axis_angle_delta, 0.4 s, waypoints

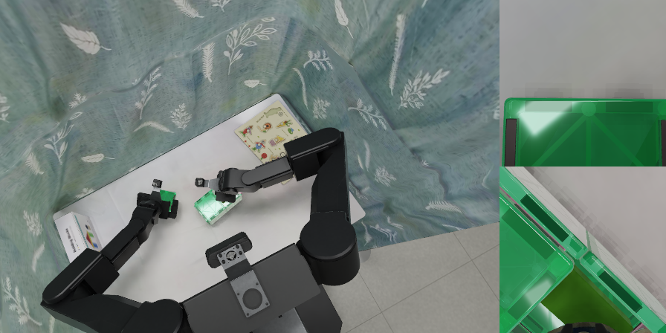R 332 -54 81, 14 22 -96, 85 -52 1, 9. L 420 153 14, 40 -31 -86, -62 -78 -1, 99. Camera 35 -16 1291, 26 -13 -96, -45 -89 0

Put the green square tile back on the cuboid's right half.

right position: -0.1 -0.2 -2.0; rotation: -0.52 0.34 -0.78 1.7; gripper: 0.6
left position: -0.3 -0.1 -0.4; rotation: 0.34 0.52 -0.78 0.8; gripper: 10.0
